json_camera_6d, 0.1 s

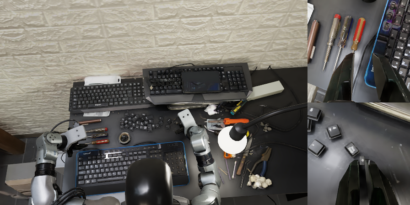R 125 101 1083, -29 -16 94, 89 -40 21, 7. L -273 159 964, 50 17 85, 36 85 -38, 22. Camera 1014, -2 -48 -88
{"right": {"position": [0.125, 0.101, 1.083], "rotation": [-0.344, -0.904, -0.255, 0.892, -0.399, 0.210], "gripper": 0.007}, "left": {"position": [-0.273, 0.159, 0.964], "rotation": [0.788, -0.498, -0.361, 0.363, 0.850, -0.381], "gripper": 0.022}}

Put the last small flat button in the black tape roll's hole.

{"right": {"position": [0.125, 0.101, 1.083], "rotation": [-0.344, -0.903, -0.257, 0.893, -0.400, 0.208], "gripper": 0.000}, "left": {"position": [-0.273, 0.158, 0.964], "rotation": [0.788, -0.498, -0.362, 0.363, 0.851, -0.379], "gripper": 0.021}}
